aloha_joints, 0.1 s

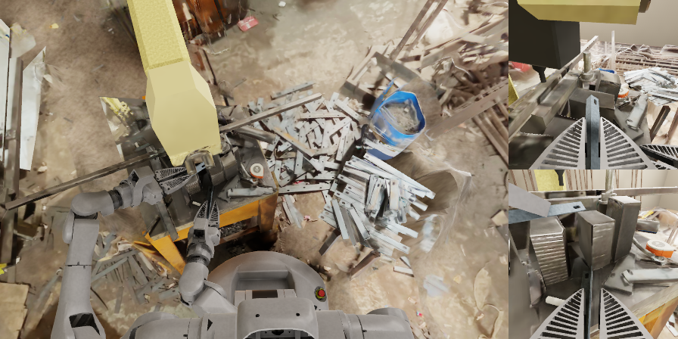R joints -70 25 -54 -80 -7 -13 -60, 418 185 18, 88 -8 -47, -9 -100 1, 20. L joints 67 50 -20 -106 -29 24 -62, 494 257 124, 50 -72 -48, -81 -58 2, 18. Camera 28 34 1241, 39 0 -92, -2 -100 0
[1.177, 0.881, -0.347, -1.857, -0.499, 0.426, -1.077, 0.15, -1.227, 0.438, -0.942, -1.403, -0.126, -0.234, -1.053, 0.16]

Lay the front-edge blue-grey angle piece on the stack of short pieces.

[1.111, 0.945, -0.261, -1.796, -0.526, 0.377, -1.070, 0.10, -1.222, 0.440, -0.937, -1.401, -0.121, -0.229, -1.046, 0.13]
